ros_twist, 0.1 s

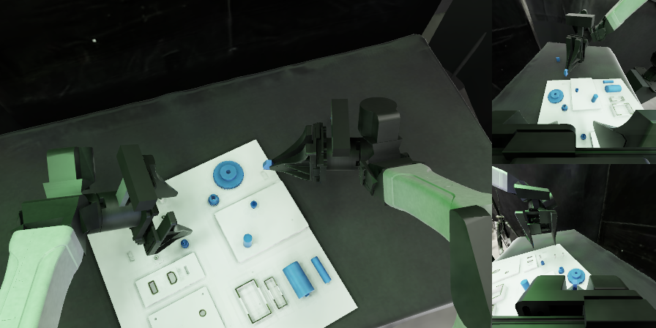R 450 -155 81, 38 91 -15, 92 -38 -4, 7. L 409 41 104, 4 -87 -49, -100 -8 6, 73. Camera 166 9 772, 40 -15 -90, -32 -95 1

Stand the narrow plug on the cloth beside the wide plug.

right_twist: {linear: {x: 0.020, y: -0.244, z: -0.054}, angular: {x: -0.04, y: -0.08, z: -0.54}}
right_gripper: {position: 0.003}
left_twist: {linear: {x: -0.027, y: 0.015, z: -0.037}, angular: {x: -0.36, y: 0.02, z: 0.19}}
left_gripper: {position: 0.074}
